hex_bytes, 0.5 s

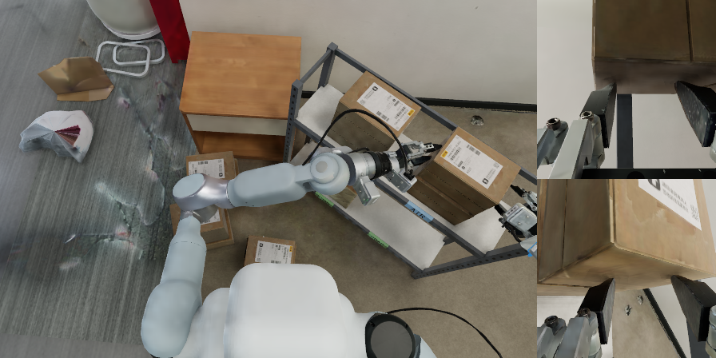R 570 829 268, -5 59 81, 46 -70 54, 47. L 421 833 376, 94 19 27, -14 97 -19, 47. Camera 1519, 1 94 34, 100 -1 0

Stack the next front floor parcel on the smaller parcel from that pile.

7367EE7907FF8038008887588167797FF8077FE8B3
